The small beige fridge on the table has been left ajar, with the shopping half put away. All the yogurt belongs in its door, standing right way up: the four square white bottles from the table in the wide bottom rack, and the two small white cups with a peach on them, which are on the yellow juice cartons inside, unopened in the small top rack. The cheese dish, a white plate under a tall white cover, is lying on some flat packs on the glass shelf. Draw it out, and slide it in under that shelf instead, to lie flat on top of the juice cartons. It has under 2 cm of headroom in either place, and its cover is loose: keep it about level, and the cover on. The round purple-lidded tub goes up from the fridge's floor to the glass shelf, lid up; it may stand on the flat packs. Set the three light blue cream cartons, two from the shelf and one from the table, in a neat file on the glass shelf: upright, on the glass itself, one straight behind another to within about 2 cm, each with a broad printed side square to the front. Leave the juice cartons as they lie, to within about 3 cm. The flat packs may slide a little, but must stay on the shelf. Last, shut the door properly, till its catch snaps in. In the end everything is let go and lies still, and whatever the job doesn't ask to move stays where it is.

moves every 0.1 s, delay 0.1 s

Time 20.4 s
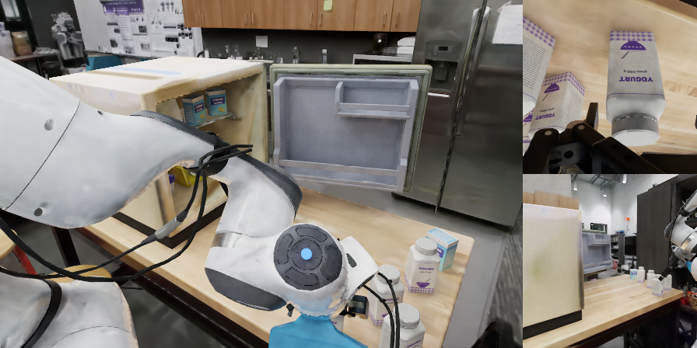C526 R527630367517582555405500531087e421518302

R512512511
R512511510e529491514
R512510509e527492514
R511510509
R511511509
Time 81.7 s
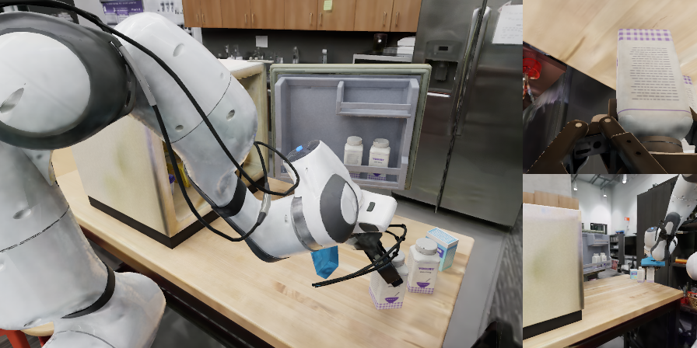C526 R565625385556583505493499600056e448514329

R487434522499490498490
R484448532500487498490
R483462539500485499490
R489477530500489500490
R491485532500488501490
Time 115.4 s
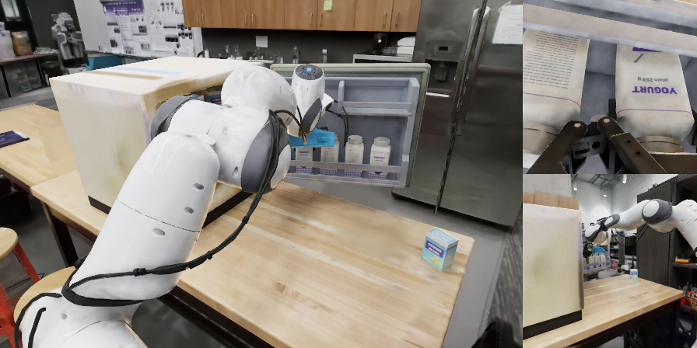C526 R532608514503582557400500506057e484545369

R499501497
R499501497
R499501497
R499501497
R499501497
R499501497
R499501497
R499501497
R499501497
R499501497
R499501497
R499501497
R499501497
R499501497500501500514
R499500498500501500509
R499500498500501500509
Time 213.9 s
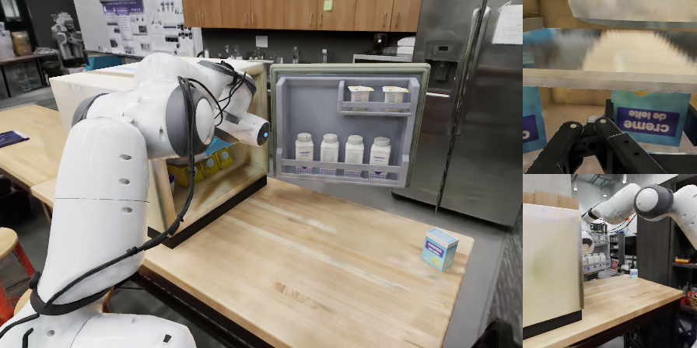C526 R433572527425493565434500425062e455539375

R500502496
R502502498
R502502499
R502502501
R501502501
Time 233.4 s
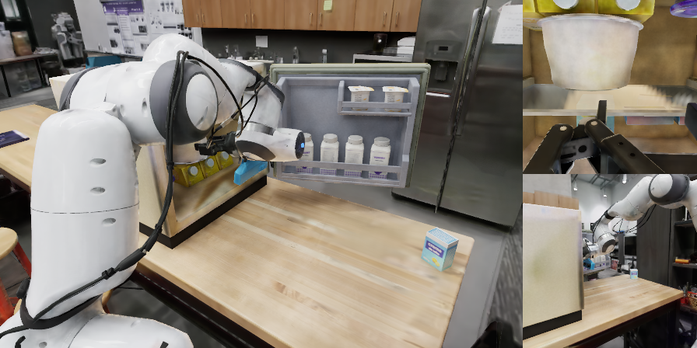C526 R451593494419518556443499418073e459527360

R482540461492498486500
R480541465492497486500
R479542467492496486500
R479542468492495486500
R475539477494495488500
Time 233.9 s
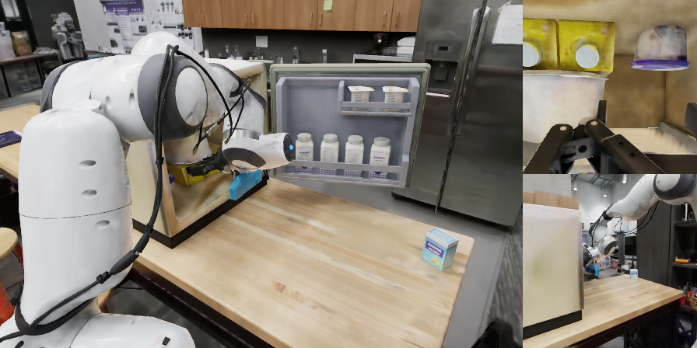C526 R444609485420536548448499415073e456525358

R472536484495496489500
R476528490497497492500
R477525497498498494500
R480522501498499495500
R483520504499499496500
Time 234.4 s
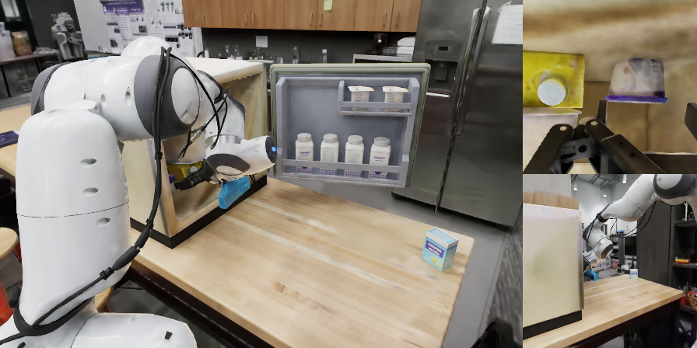C526 R435618482421544542453499412073e453525359

R487515505499500497500
R490512508
R492510509
R493509509
R493508509
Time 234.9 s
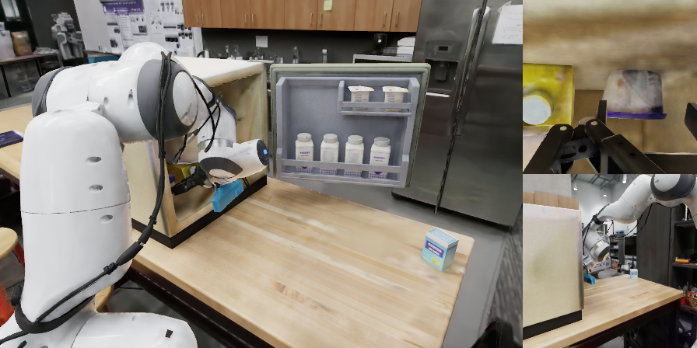C526 R429623483420546539455498411073e452527362

R492508509501502498500
R492507509
R492507509
R495506508
R498505506
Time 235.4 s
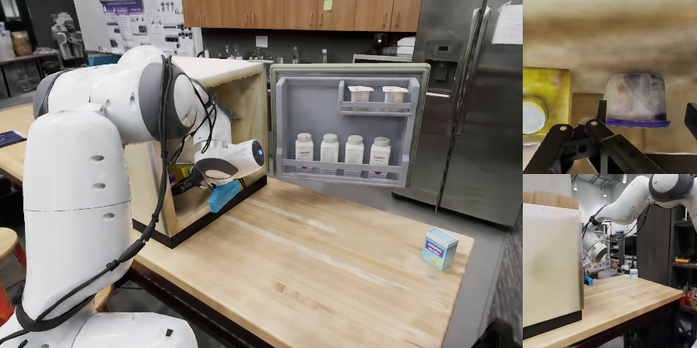C526 R426625484420547538456499410073e451528363

R500504505
R501503505
R501502504
R501502504
R500502503
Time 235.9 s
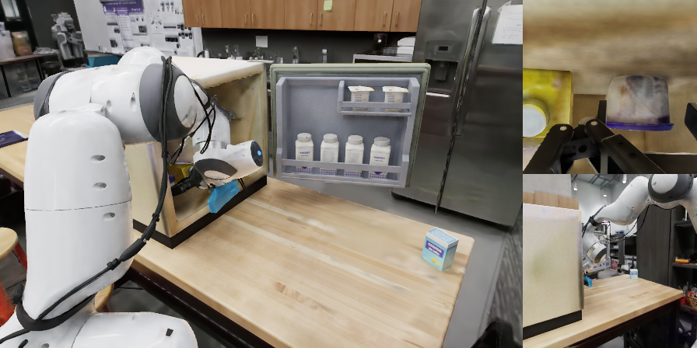C526 R426625485421547539455499411073e451529364

R499502501
hold
R501501498
R502500498
R502500497
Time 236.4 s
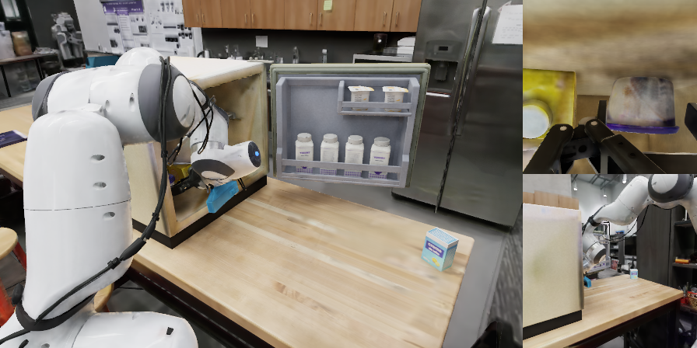C526 R425626486422547541454500411073e450529364

R501500497
R499500497
R498499497
R498499498
R499498498
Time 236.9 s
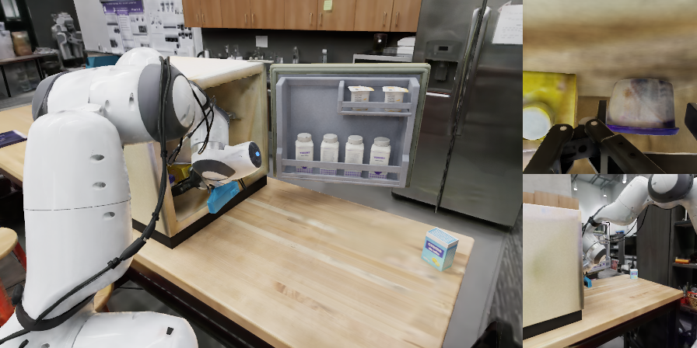C526 R426626486422547541454500411073e450529364

R500498499
R500498499
R500498499
R500498499
R500498499
R500498499
R500498499
R500498499
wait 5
R493503503500499500515
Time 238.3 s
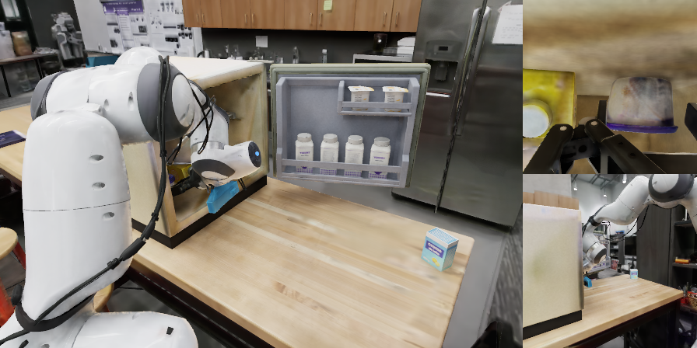C526 R425626486422547541454500411073e450528364

R485505507500498500515
R477507511500498500513
R473509515
R479510515
R483512518
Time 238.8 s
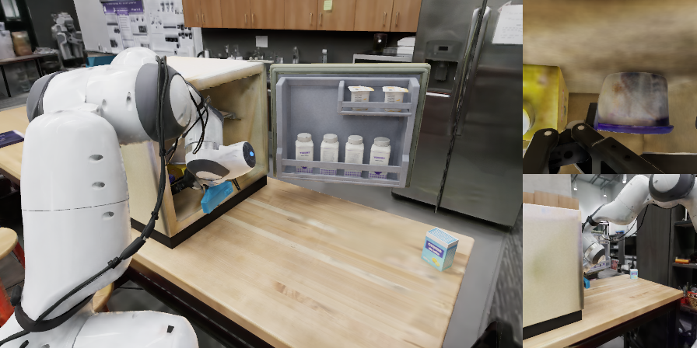C526 R420626486420546539456500410088e449529364

R486512520
R487511521
R489510520
R489510519
R489511518
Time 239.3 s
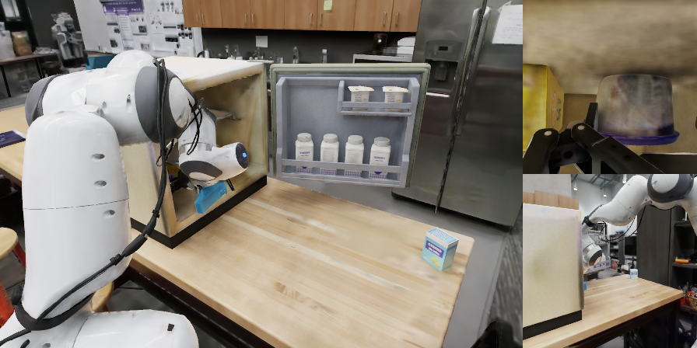C526 R415627488420546539456500410088e447530366

R489511518
R488511518
R487511518
R489510516
R492510515
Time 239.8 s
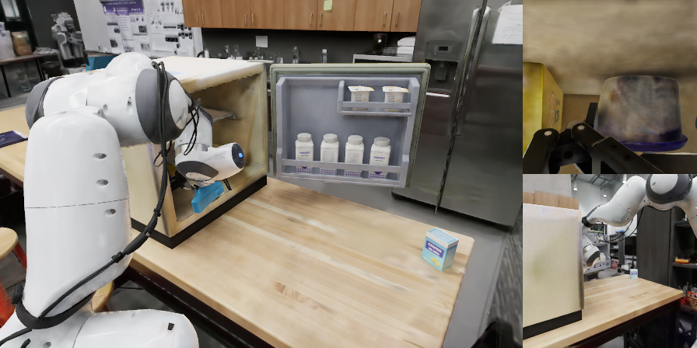C526 R413627489420546539456500410088e447531367

R495509513
R496509513
R496509513
R496508513
R497507511
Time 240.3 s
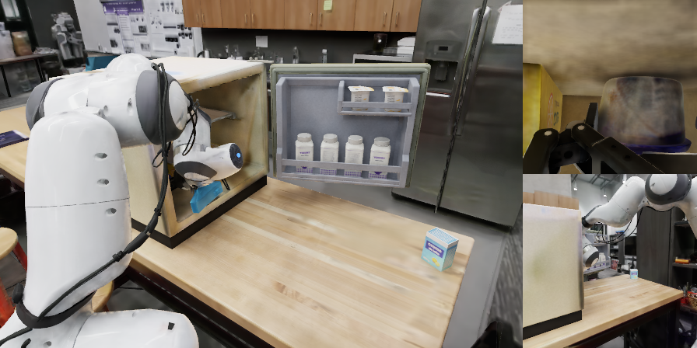C526 R412628490421546539456501410088e446531367

R498505509
R500502506
R502500503
R502499502
R503499502
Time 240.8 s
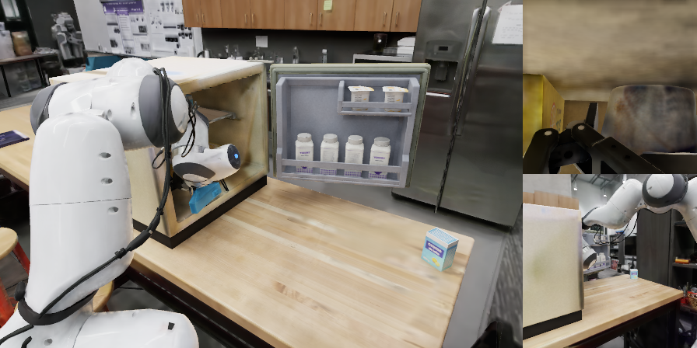C526 R410630492421547539456500410088e446533370

R503499502
R503499501500500500460
R503499501500500500460
R502499501500499500460
R501500498500499500460
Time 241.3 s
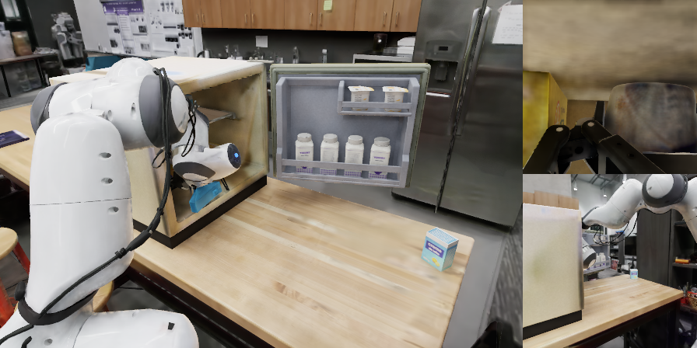C526 R411630493421547540455500411076e446533370

R500501497500499500460
R500501497500499500460
R500501497500499500460
R500501497
R500501497
R500501497
R500501497
R503495496
R506489495
R516485490
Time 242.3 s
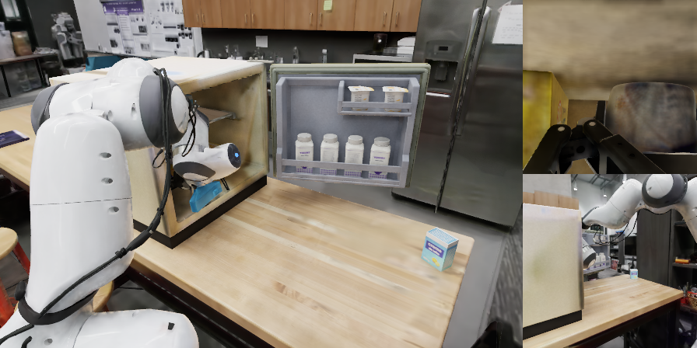C526 R411630494421547540455500411075e446533370

R526482486
R534477481
R538473476
R538470471
R536469469499501502490
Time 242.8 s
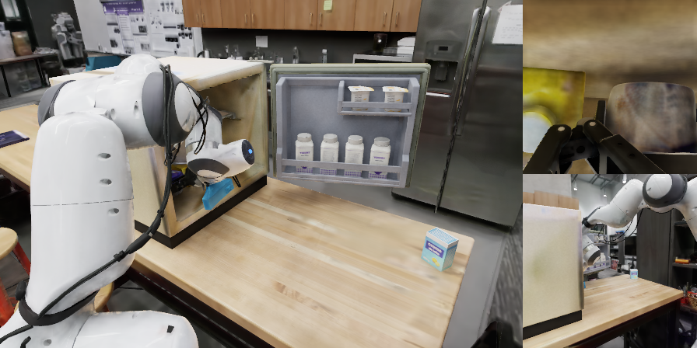C526 R422627492422548540455501411075e449532368

R525473472
R524472474499502502490
R525470477499502502490
R522472479
R528463491502504505490
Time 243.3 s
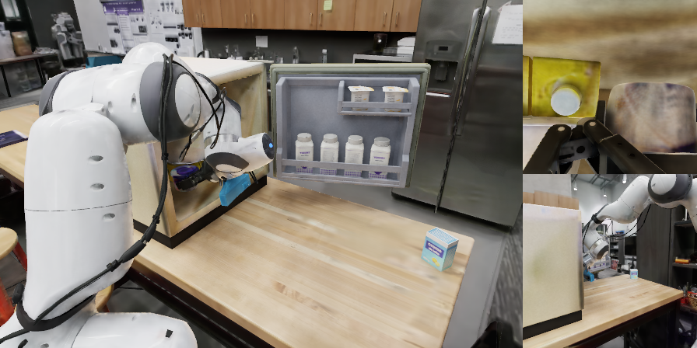C526 R436620487422547542453501412075e453528363

R533456503504506507490
R537449517506509509490
R539443529508510511490
R537439537509512513490
R536440542509512513490
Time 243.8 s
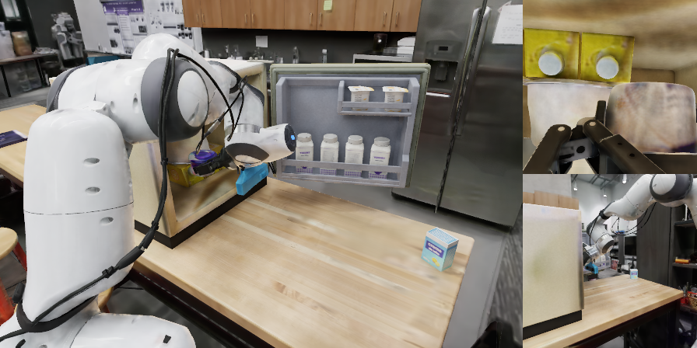C526 R451607491424540551445503416075e457527360

R534442545509513513490
R533443547509513513490
R532442547509514514490
R533441548509515514490
R524446550508514513490
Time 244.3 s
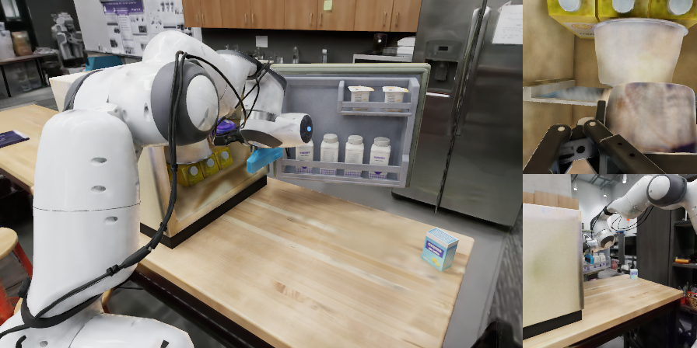C526 R465587505429523567432503427075e460529362

R516452553508513511490
R503467546506509508490
R495480537504506506490
R492489527502504505490
R492492522501503504490
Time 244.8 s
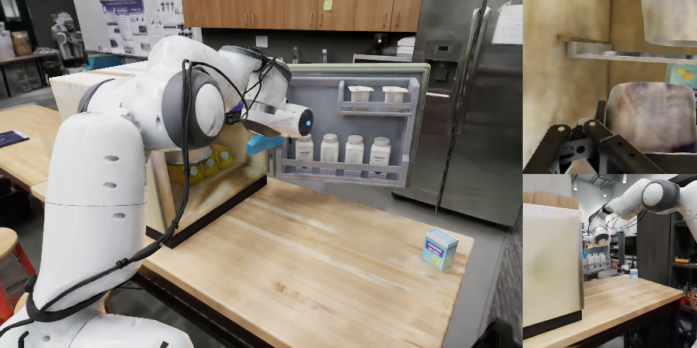C526 R470575519435511576424502435075e461532367

R493492519501503503490
R493490517502503503490
R492489517502503503490
R493490515501503503490
R495491512501503503490
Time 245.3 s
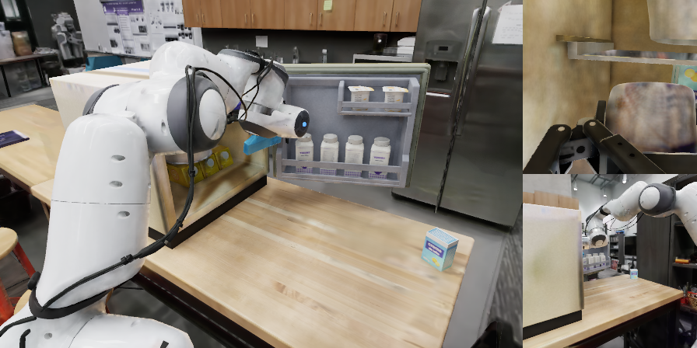C526 R468575522435509576424501435075e461535370

R496491510501503503490
R497491509501503503490
R497490508501503502490
R497490508501503502490
R497492506
